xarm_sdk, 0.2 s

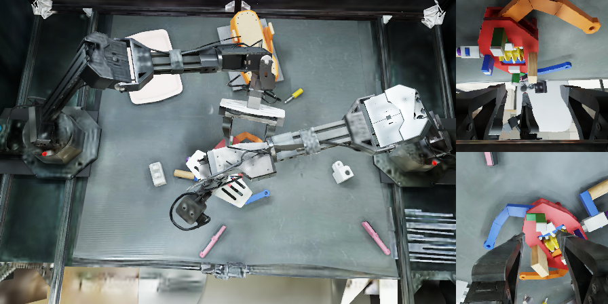R -121 31 97, 0 -2 -100, 62 78 -1, 35. L -35 -18 108, -70 12 -71, -16 -99 -1, 69. Camera -284 22 937, 28 0 -96, 2 -100 1
right.set_servo_cartesian([-121.2, 30.7, 96.5, -179.3, 0.8, 141.6])
right.set_gripper_position(432)
left.set_servo_cartesian([-35.0, -18.4, 107.7, -178.9, 44.9, -8.5])
left.set_gripper_position(845)

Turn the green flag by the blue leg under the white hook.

right.set_gripper_position(439)
left.set_servo_cartesian([-43.6, -16.7, 99.3, -179.1, 45.3, -8.6])
left.set_gripper_position(850)
